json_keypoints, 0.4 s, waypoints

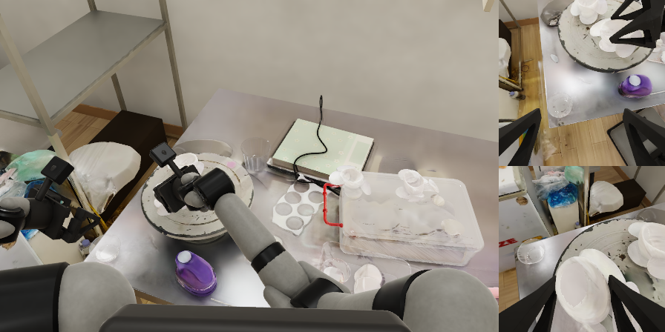R 533 235 209, 47 63 -62, 79 -61 -2, 53. L 413 385 270, 62 -35 -71, -50 -87 -1, 88. Camera -92 -7 906, 71 5 -70, 4 -100 -3
{"right": {"points": [476.0, 160.3, 283.1, 503.7, 257.8, 209.2, 561.6, 212.8, 207.9]}, "left": {"points": [339.2, 426.8, 355.1, 386.1, 337.9, 270.1, 440.1, 431.7, 270.7]}}

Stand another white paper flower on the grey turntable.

{"right": {"points": [477.7, 177.7, 254.8, 507.8, 273.7, 181.1, 561.8, 232.3, 180.6]}, "left": {"points": [339.2, 426.7, 355.2, 385.7, 337.2, 270.1, 440.4, 432.4, 270.7]}}
